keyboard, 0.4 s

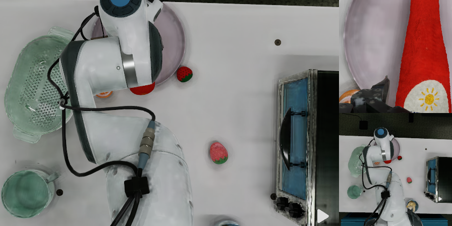R -76 992 196, 0 100 -2, 98 1 21, 83. Camera 1061, 2 100 4, 100 -2 0

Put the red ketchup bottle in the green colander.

> f20
